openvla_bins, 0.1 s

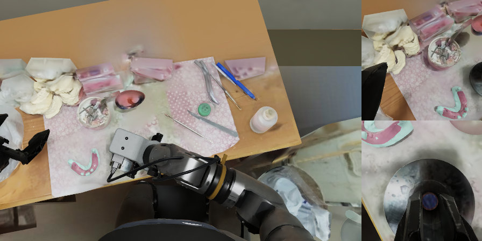R -115 72 731, -58 -1 81, 35 -91 24, 14. L -279 10 572, 30 -55 78, 94 32 -14, 82. Camera 761, 0 -24 -97

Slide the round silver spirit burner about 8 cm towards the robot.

128 128 129 129 129 128 90 128 128 128 128 128 128 255
